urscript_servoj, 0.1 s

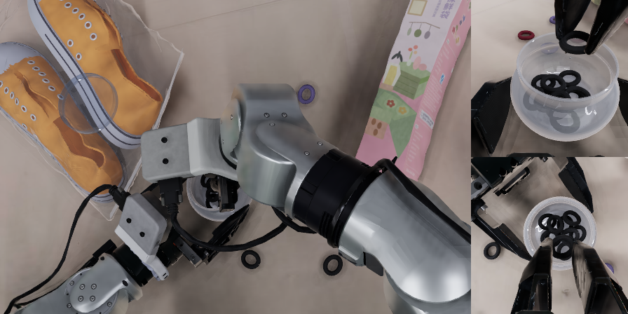R joints -74 -24 68 13 28 39 55, 271 54 61, -13 49 -86, 97 23 -2, 17. L joints -5 56 -54 -13 -39 -12 13, 261 72 24, 77 -56 -31, -59 -81 1, 75. Camera 162 -191 713, 19 33 -93, 13 -94 -31
servoj([-1.2838, -0.4103, 1.1825, 0.2279, 0.4935, 0.6847, 0.9606]) # right
rq_move(201) # right
servoj([-0.0900, 0.9778, -0.9423, -0.2349, -0.6737, -0.2047, 0.2292]) # left
rq_move(22) # left

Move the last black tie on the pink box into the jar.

servoj([-1.2871, -0.4091, 1.1819, 0.2147, 0.4960, 0.6994, 0.9537]) # right
rq_move(215) # right
rq_move(68) # left
